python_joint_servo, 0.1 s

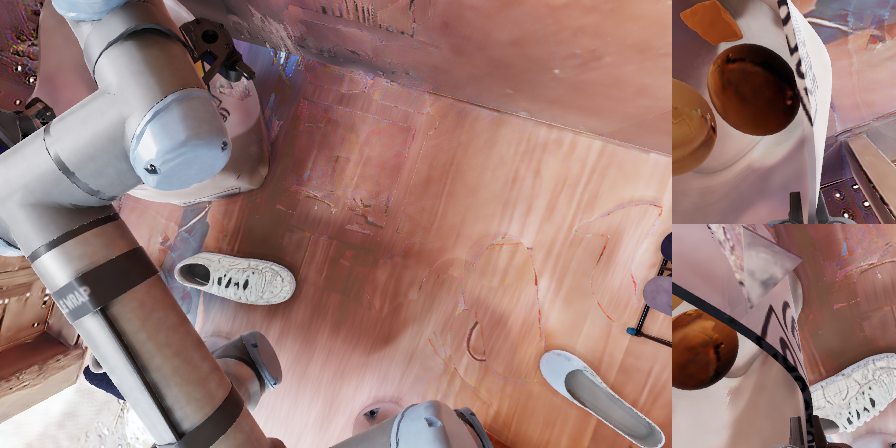R joints -42 -120 -51 -106 109 68, 481 251 327, -32 12 -94, -37 -93 1, 7. L joints -43 -85 -98 -82 92 -202, 415 478 312, 4 9 -99, -93 36 0, 9. Camera 480 -43 899, -7 10 -99, 31 -94 -12
right.servo_j([-0.740, -2.094, -0.897, -1.857, 1.895, 1.187])
right.gripper.move(0.007)
left.servo_j([-0.746, -1.480, -1.709, -1.425, 1.607, -3.523])
left.gripper.move(0.009)

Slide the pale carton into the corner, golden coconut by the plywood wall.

right.servo_j([-0.735, -2.105, -0.884, -1.857, 1.896, 1.179])
right.gripper.move(0.000)
left.servo_j([-0.738, -1.486, -1.710, -1.421, 1.606, -3.527])
left.gripper.move(0.000)
